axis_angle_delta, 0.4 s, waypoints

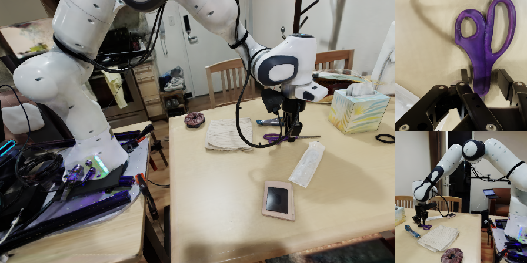R 677 -57 15, 0 1 -100, 27 96 1, 42. Camera 304 -603 471, 6 84 -53, 97 -17 -17

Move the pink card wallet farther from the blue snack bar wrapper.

position: 0.0 -0.1 1.0; rotation: -0.97 0.23 -0.06 0.5; gripper: 4.8
